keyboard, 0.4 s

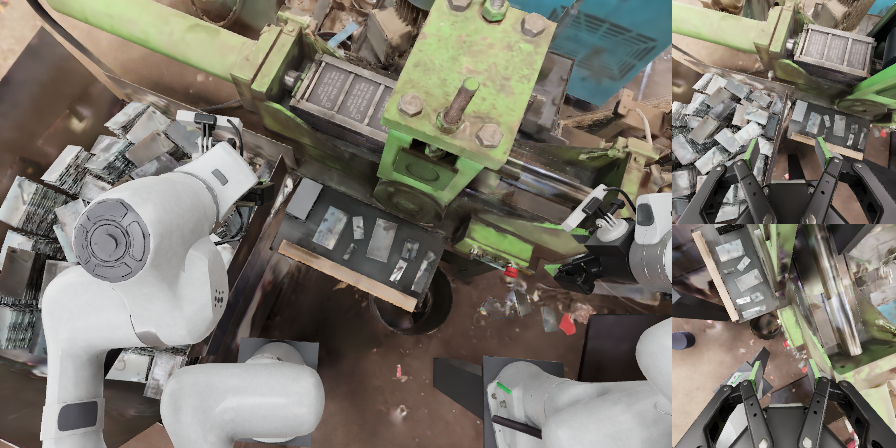R 411 671 118, -14 97 22, 69 -6 72, 73. L -170 608 230, 5 87 49, 99 0 -11, 88. Camera 996, 0 97 25, 100 0 0

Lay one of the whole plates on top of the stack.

R> a41 f25 s8 k2 q15 l3
